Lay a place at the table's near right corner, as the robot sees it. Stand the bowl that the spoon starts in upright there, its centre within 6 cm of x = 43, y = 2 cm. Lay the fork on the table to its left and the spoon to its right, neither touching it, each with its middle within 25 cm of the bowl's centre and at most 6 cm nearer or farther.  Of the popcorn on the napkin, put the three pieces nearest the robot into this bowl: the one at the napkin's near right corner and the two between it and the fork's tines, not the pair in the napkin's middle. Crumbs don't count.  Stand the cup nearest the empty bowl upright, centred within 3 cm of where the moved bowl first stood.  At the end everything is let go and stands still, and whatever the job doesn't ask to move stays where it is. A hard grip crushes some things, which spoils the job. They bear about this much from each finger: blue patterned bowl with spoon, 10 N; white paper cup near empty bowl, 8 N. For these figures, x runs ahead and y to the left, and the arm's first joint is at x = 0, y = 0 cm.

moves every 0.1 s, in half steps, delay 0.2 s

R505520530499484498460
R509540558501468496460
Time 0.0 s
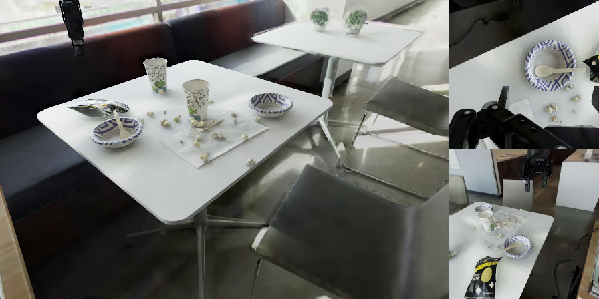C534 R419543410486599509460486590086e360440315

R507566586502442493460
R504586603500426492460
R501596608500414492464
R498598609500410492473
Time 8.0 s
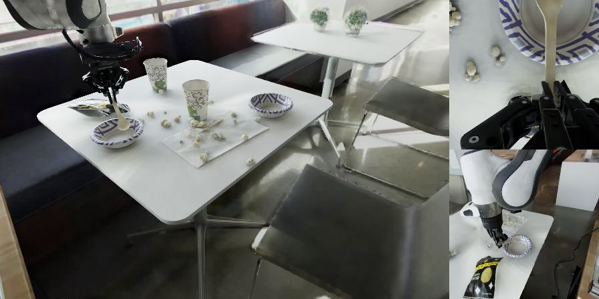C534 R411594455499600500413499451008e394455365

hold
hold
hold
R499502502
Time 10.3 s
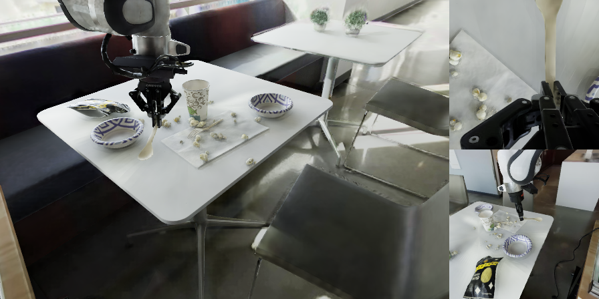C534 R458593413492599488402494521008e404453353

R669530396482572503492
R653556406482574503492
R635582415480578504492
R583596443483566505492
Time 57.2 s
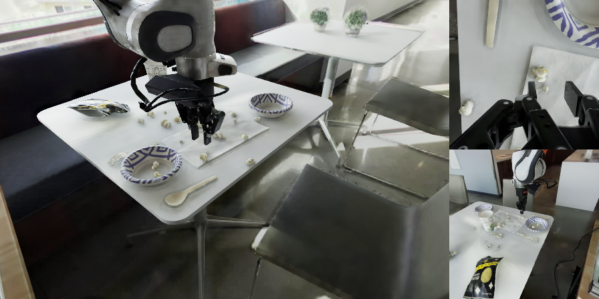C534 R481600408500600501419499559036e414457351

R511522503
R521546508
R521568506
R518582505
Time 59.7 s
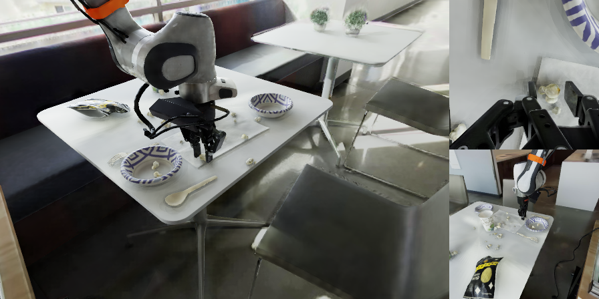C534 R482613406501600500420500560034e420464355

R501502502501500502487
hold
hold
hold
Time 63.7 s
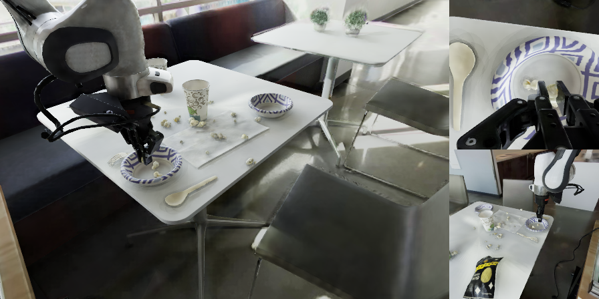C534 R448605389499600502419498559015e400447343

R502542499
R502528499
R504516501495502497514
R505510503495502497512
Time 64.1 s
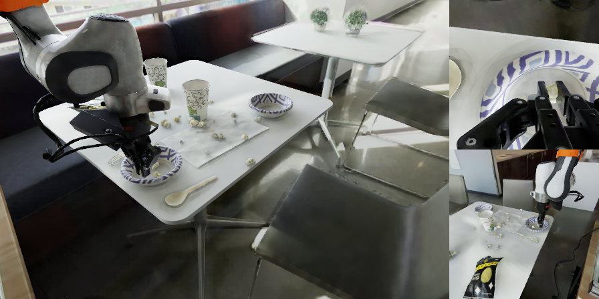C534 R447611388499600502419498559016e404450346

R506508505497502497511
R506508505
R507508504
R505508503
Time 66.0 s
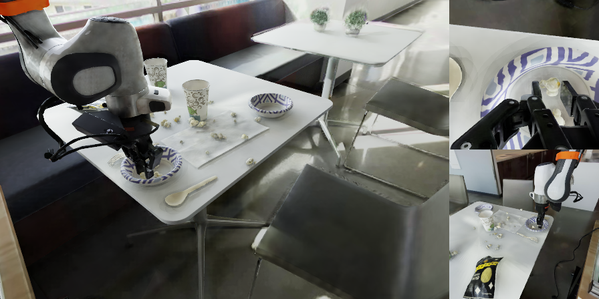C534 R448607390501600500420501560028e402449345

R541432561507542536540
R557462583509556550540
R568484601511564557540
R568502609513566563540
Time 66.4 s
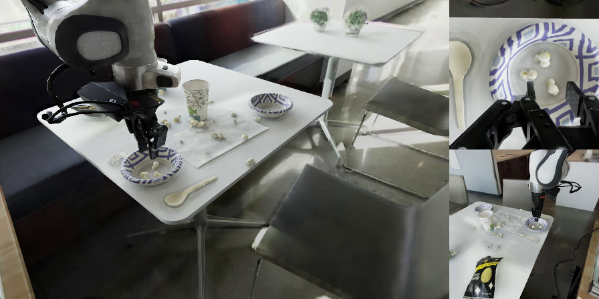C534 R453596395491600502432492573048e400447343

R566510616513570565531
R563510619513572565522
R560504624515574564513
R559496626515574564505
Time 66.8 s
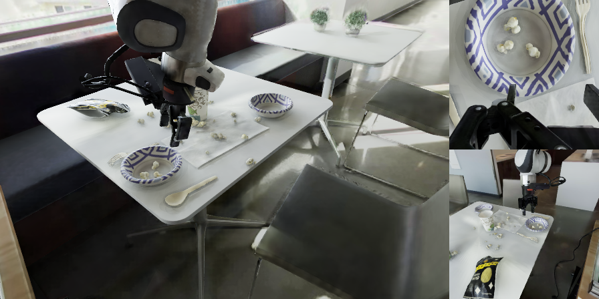C534 R465595409463592516472473592085e414457347

R562488628516574566500
R564482627518574566500
R565478626518576566500
R562476623519576563500
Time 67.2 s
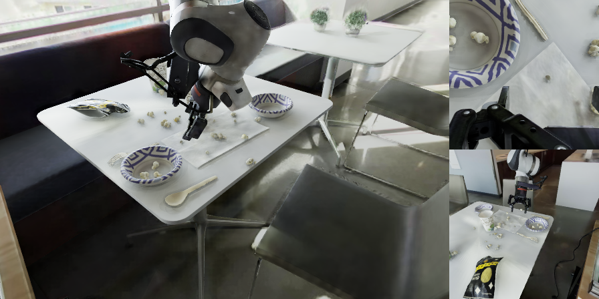C534 R472595422450579534512467594088e426467350

R559476620519574563500
R546480616519574563500
R534486613520574565500
R514498607519576563500
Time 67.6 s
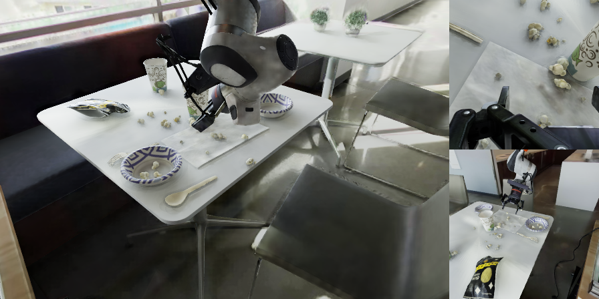C534 R481596436448562559556473578088e435478350

R502510602519576561500
R486512577514568554500
R470508553512560547500
R476492530509540531500
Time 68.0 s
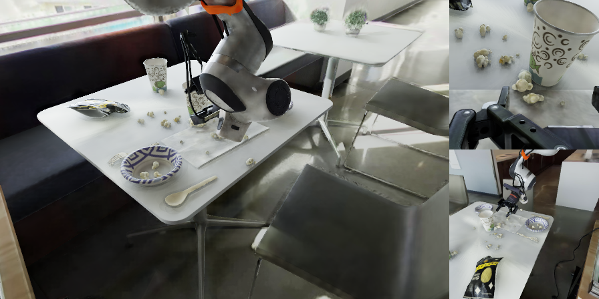C534 R482600450458543580586490551088e440486350

R488478514508524519500
R498470509505514509500
R504468507506510505500
R502468508505510503500
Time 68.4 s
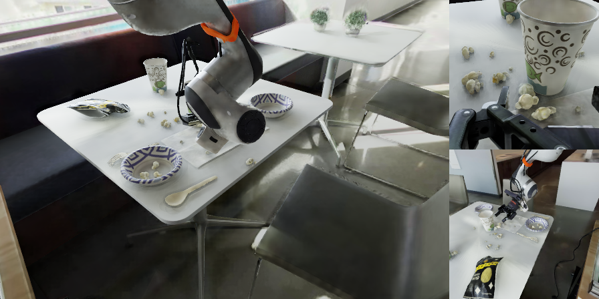C534 R478603453464537586592500539088e441488349

R500470508505508503500
R499474504502506501500
R498480501
R498488499
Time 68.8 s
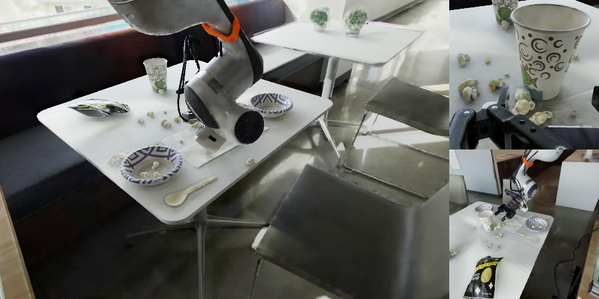C534 R479600454466534588593501536088e441487348

R497494497
hold
hold
R502504499
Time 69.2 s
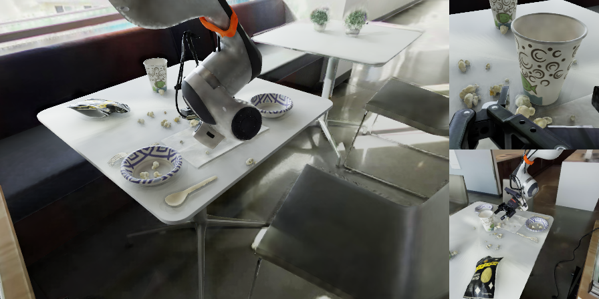C534 R478598453467535588594501535088e441485347

R502504501
R502504501
R502504501
R502504501
R502504501
R502504501
R502504501
R505514532
R508526560
R500528577
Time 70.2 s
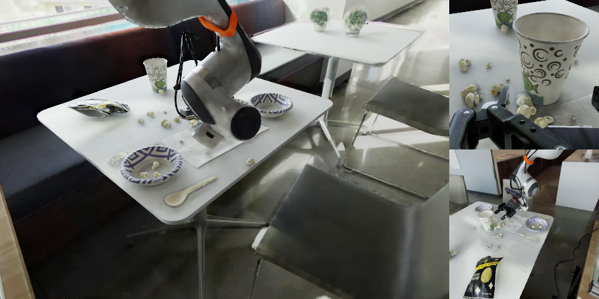C534 R478598453467535588594500535088e441485348

R491528586
R484522584
R483514576
R483508560
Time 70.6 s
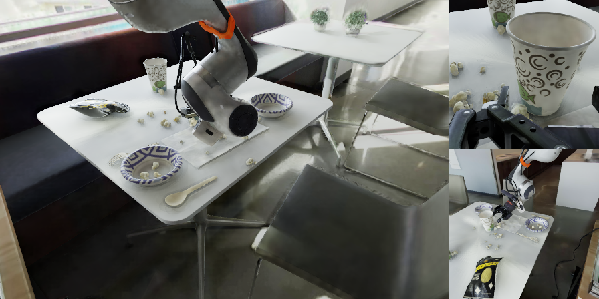C534 R476601463467535588593499535088e441489352

R480506546
R488504529
R498504520
R502504512
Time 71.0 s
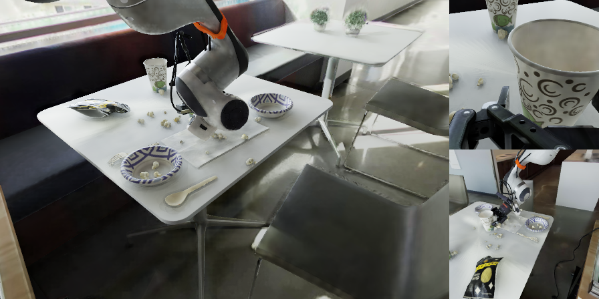C534 R472602469467535588593499536088e440491355

R505504509
R505504509
R503504510
R503502510
R503502510
R502502508
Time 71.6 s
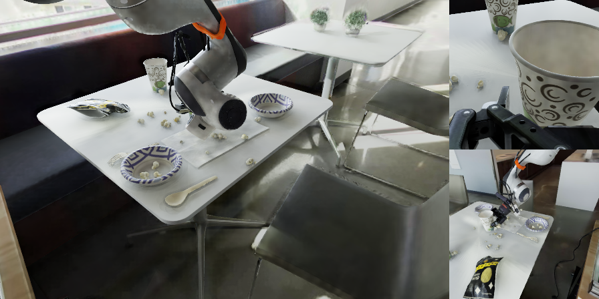C534 R472602470467535588594500535088e440491356

R502500506
hold
hold
hold
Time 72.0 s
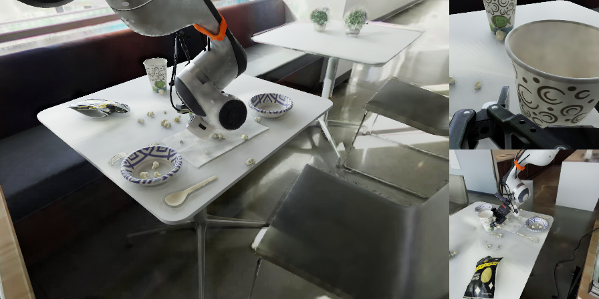C534 R472603471467534588594500535088e440492356

hold
hold
hold
R499500498500500500492
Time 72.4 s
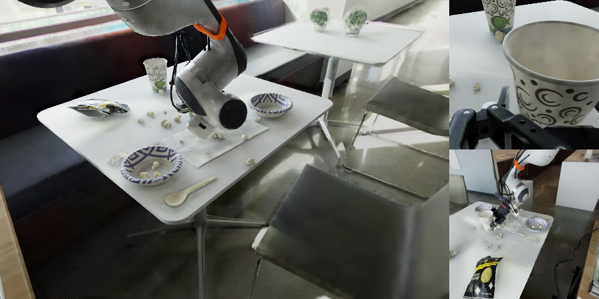C534 R473602471467534588594500535088e440492356

R499500498500500500492
R499500498500500500494
hold
hold
hold
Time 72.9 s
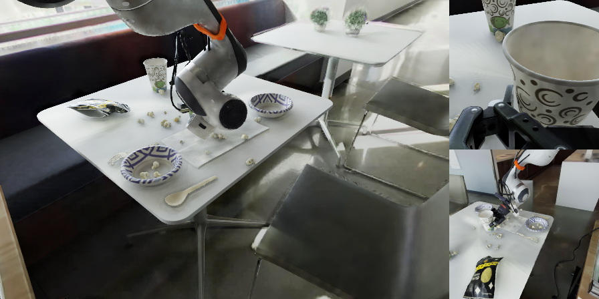C534 R473602471467534588594500535079e440491356

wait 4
R496488495
R493476490
R493466490
R493456490
R490448488
R487444485
R487432483
R484422482
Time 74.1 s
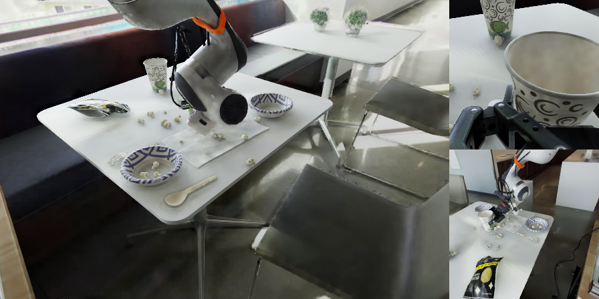C534 R473598472468535588594500534079e439489356

R488422489
R493426496
R493446496
R489466493
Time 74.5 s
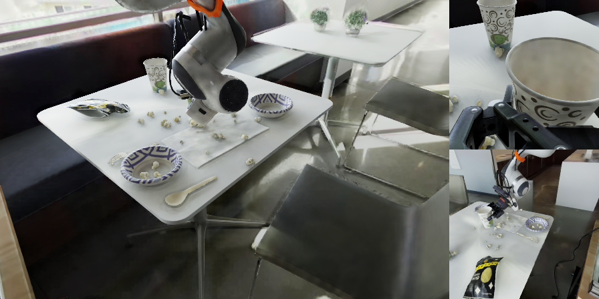C534 R474589472468535588594500534079e437484354

R486482490
R484490488
R484492488
R488490489
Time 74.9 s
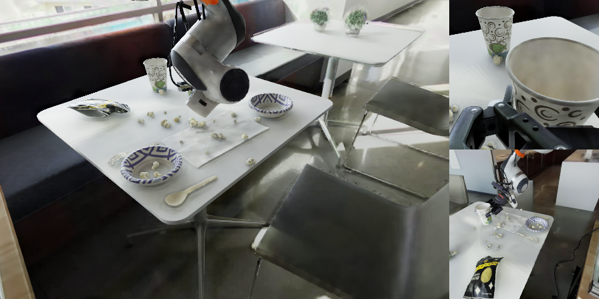C534 R474586472468535588594500534079e435481354

R491488492
R496488495
R498492499
hold
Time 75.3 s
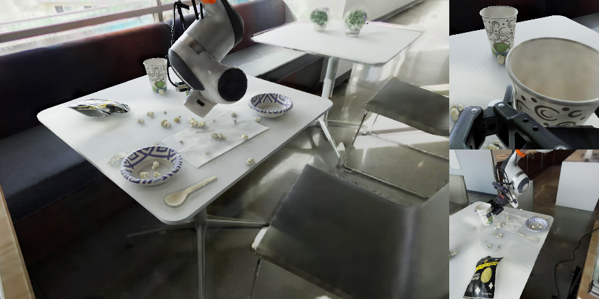C534 R473585471468535588594500534079e435480353

hold
hold
hold
hold
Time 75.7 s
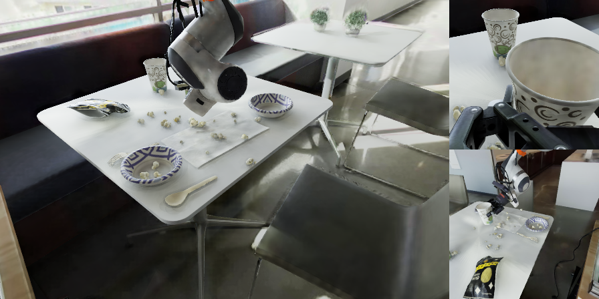C534 R472585471467534588594500535079e434478352

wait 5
R467494468
R435484436
R399480409
R380472394
R371472393
R369476398498502492500
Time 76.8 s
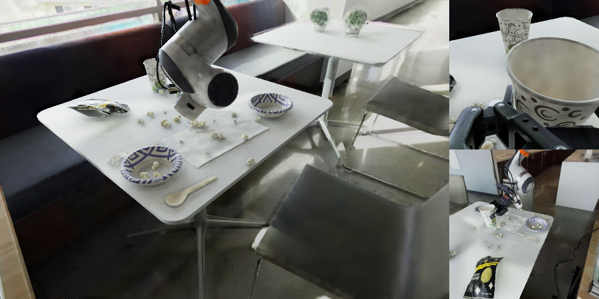C534 R460584461466533588593503535079e431472348

R370480403498502492500
R372482407498502492500
R377484410500502492500
R381484411500502492500
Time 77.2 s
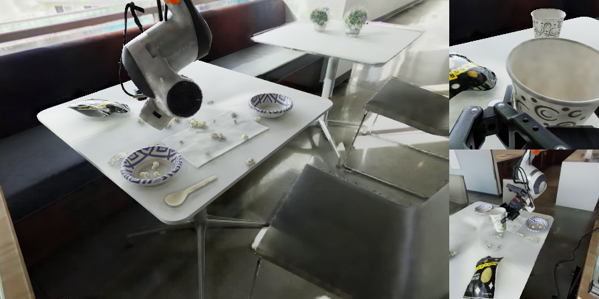C534 R443583451465533588593503536079e424463344

R389496425500502492500
R397506437500504492500
R422538463500504492500
R443566484502504493500
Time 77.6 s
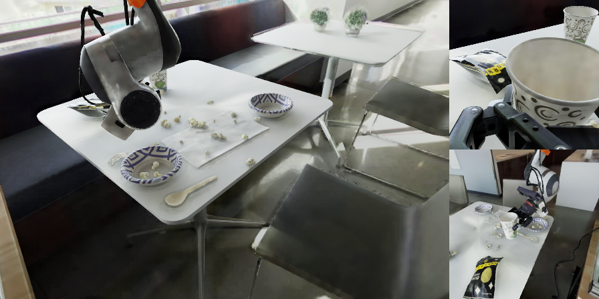C534 R425584441465534587593503536079e418457342

R472572498502502493500
R491574505500502494500
R503570503500502494500
R513564502500504494500
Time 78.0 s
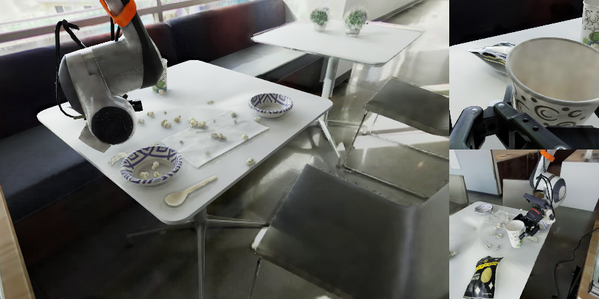C534 R416591438465533588593503536079e420459343

R514558498498504494500
R511554495498504492500
R510542497498502492508
R511532501498502492508
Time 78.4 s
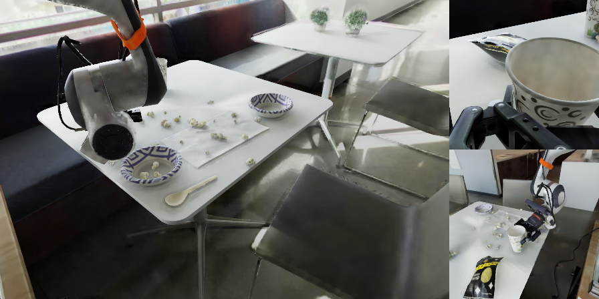C534 R416597437465532588593503536079e425463344

R512524505498502492506
R514520504498502492500
R511518503498502492500
R511518503498502492500
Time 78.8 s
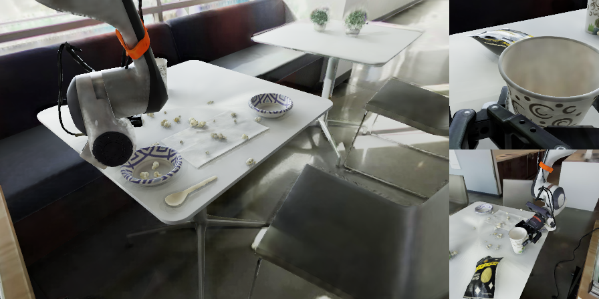C534 R416598437465532588593503536088e427465345

R509516502498502494500
R507514502
R504510501
R502506499
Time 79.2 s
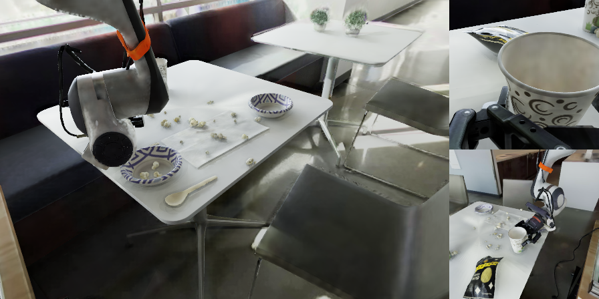C534 R417600437467533588594500535088e427465346

hold
hold
hold
hold
